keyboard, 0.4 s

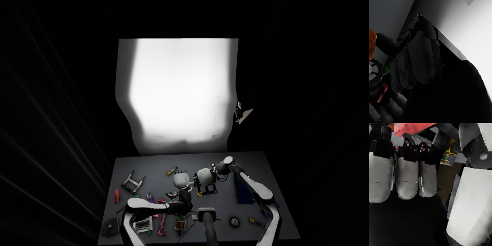R 123 1095 524, 6 97 -24, 98 -1 18, 15, tips 32 94 73, 33 53 78, 25 75 10, 40 75 -2, 55 74 -18. L -19 1117 538, 51 78 37, -22 -30 93, 19, tips 35 -96 68, 35 -50 70, 16 -73 11, 31 -72 -4, 44 -72 -18. Camera 1193, -1 71 71, 100 2 0

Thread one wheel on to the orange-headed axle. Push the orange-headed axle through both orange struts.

R> a1 s1 x15 L> d6 r1 w1 x19
